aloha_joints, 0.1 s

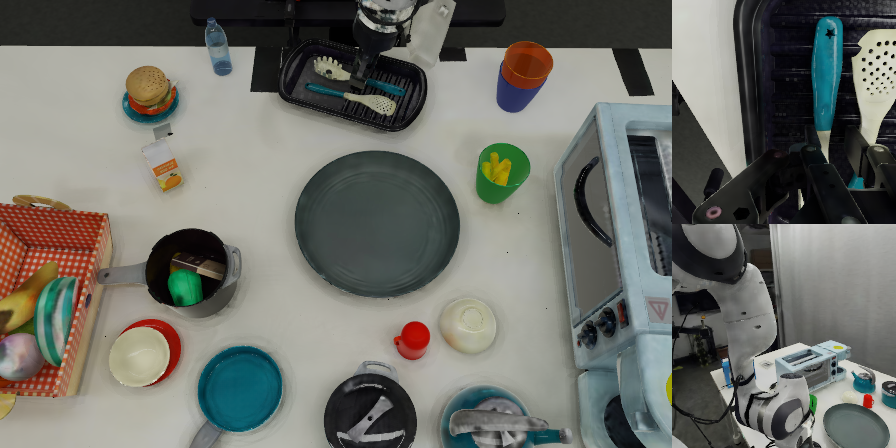R joints 35 19 -26 -160 -8 173 127, 340 18 19, -6 -17 -98, 95 -32 0, 26. Camera 1029 -25 826, -45 0 -89, 0 100 0
[0.608, 0.327, -0.446, -2.784, -0.141, 3.011, 2.221, 0.29]

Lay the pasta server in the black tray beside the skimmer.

[0.619, 0.313, -0.458, -2.793, -0.147, 3.006, 2.225, 0.30]
